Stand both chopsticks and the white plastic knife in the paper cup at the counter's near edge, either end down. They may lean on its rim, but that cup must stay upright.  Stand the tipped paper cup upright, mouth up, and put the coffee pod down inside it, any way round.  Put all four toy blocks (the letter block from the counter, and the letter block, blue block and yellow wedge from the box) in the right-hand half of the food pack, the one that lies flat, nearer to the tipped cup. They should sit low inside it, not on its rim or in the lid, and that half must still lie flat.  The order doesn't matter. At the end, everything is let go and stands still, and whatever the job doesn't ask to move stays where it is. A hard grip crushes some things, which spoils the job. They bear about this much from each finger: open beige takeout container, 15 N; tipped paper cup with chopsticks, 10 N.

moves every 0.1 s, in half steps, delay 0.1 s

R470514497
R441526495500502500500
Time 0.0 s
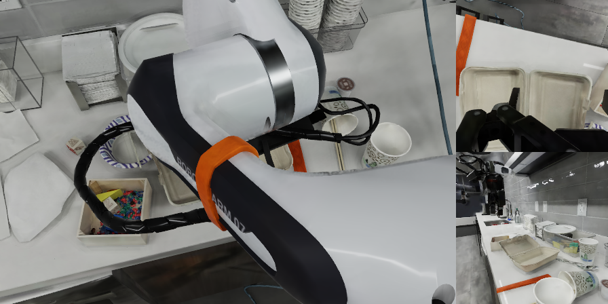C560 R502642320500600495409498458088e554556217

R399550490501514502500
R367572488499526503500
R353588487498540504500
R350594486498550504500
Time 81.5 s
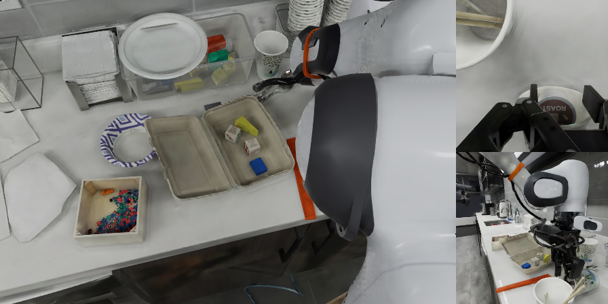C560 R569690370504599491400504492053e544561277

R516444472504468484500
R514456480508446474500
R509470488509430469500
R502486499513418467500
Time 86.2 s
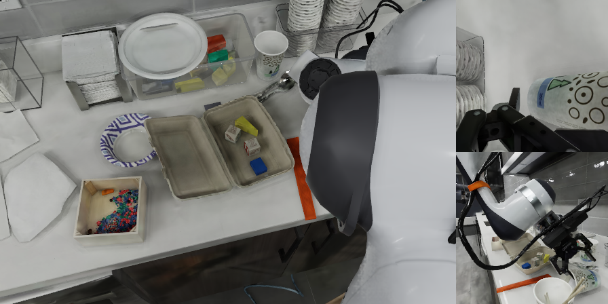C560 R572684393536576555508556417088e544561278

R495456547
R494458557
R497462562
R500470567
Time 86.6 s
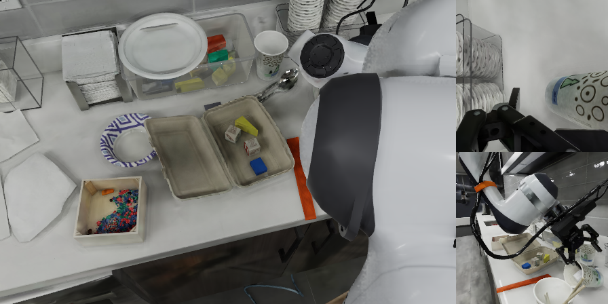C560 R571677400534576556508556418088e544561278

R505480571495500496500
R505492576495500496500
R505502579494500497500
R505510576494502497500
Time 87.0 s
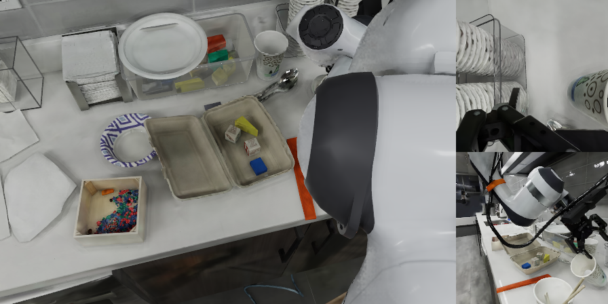C560 R570669410534575557509558419088e544562279

R504516574492502495500
R504520570492502495500
R505522567492502498500
R506508550492502498500
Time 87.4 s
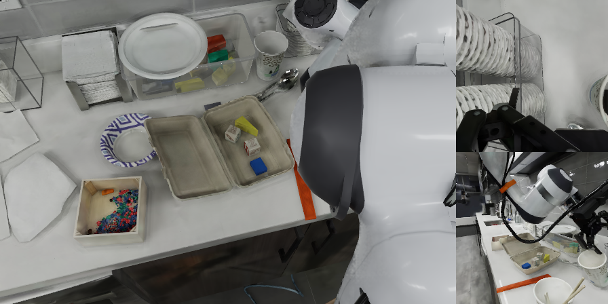C560 R569667419535575557509558419088e544565284

R507492535492500498500
R509464511492500498500
R509442495493502500500
R508420474493502500500
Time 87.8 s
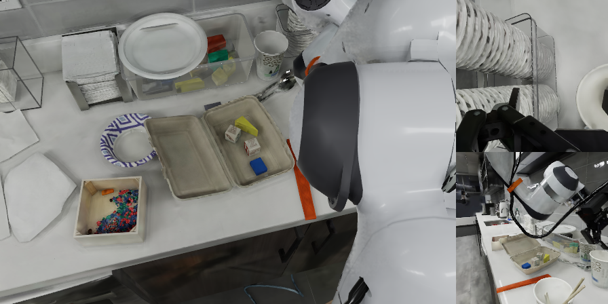C560 R569662425535574557510558419088e544566286

R508406458491502501500
R505420453490500499500
R501444451488500500500
R499482454489500502500
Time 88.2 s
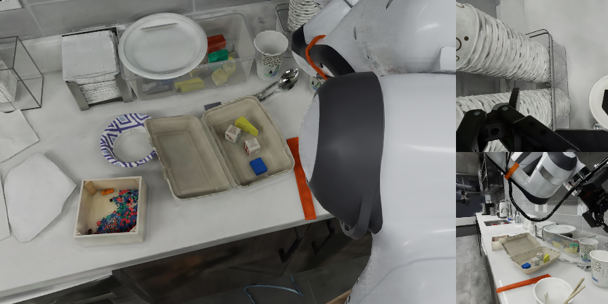C560 R570646424536573558510559420088e545562279

R497510464488500503500
R499526470488500503500
R500532477488500503500
R499530479488500503500
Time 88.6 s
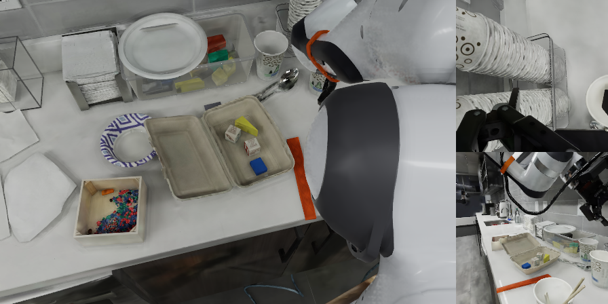C560 R570642422536573558510559420088e545560275

R498526480489500502500
R498520485491500501500
R498512489
R500504496
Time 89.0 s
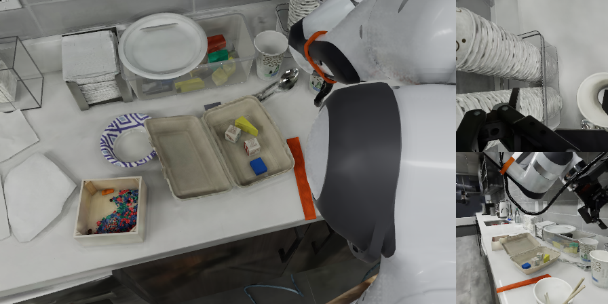C560 R570645419535576555509555417088e545560275

hold
hold
hold
hold
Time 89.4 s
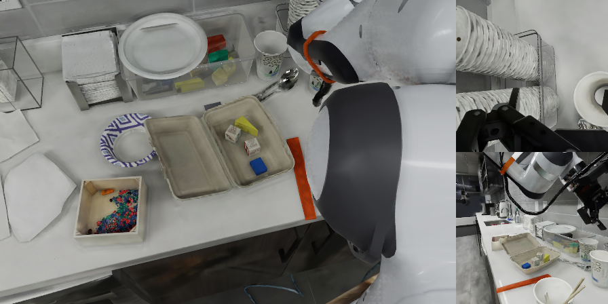C560 R570646419535576554509555417088e545560275

hold
hold
hold
hold
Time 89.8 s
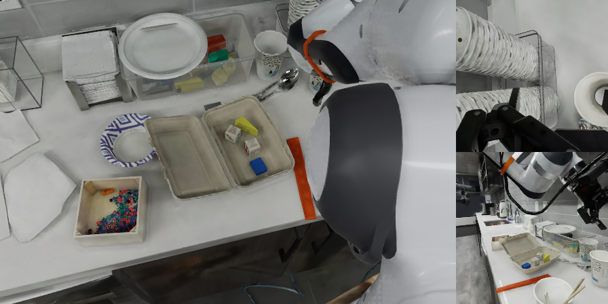C560 R570645419535576554509555417088e545559275

hold
hold
hold
hold
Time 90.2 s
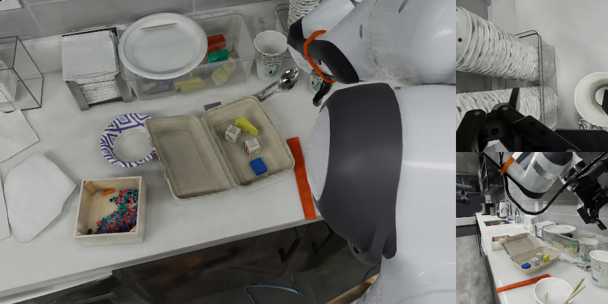C560 R570645419535576554509555417088e545559275

hold
hold
hold
hold
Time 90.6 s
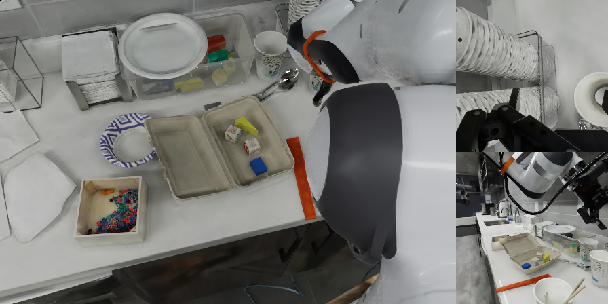C560 R570645419535576554509555417088e545559275

done
